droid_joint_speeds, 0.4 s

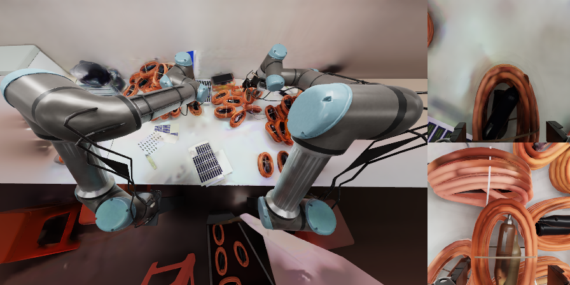R joints 88 -56 86 -130 -81 3, 729 -233 84, 18 16 -97, 6 98 17, 88. L joints 60 -56 86 -120 -90 -59, 650 155 60, 0 0 -100, -48 88 0, 88. Camera 74 5 758, 38 1 -93, 1 -100 -1

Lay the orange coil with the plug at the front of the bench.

[0.00, 0.02, 0.00, -0.03, 0.00, 0.02, 0.46, 0.00, 0.02, 0.02, -0.05, 0.00, 0.02, 0.46]
